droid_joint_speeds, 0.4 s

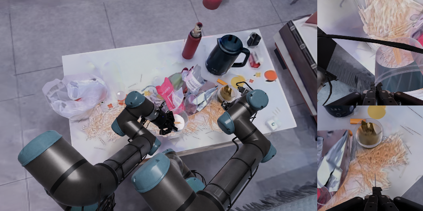R joints 29 -105 126 -119 -86 160, 325 -485 215, 13 -8 -99, -65 -76 -2, 1. L joints 39 -74 125 -161 -131 62, 298 -216 148, -35 -62 -71, 87 -50 1, 4. Camera 83 0 1236, 30 -14 -94, -18 -98 9

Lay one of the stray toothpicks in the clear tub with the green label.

[0.36, 0.08, -0.27, 0.81, 0.27, 1.20, 1.00, 0.00, 0.00, 0.00, 0.00, 0.00, 0.00, 1.00]
